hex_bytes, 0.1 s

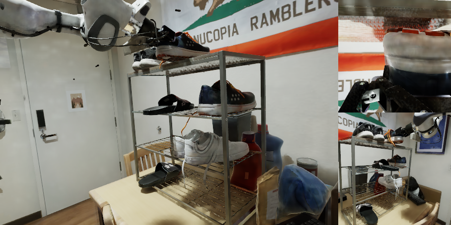R 17 -182 815, 68 32 66, -70 1 72, 77. Camera 524, -1 12 99, 100 7 0

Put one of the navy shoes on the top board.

82C802800800800800915
